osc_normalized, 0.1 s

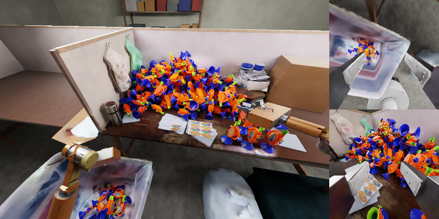R 840 -395 243, 85 48 -23, 49 -87 -3, 45. L 670 288 -5, 29 -4 -96, 25 -96 12, 59. Base. Camera 401 -1 600, 75 0 -66, 0 -100 0

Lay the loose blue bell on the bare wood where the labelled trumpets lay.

[0.000, 0.000, 0.000, 0.000, 0.000, 0.000, -0.04, 0.000, 0.000, 0.000, 0.000, 0.000, 0.000, -0.39, 0.030, 0.004, 0.011]
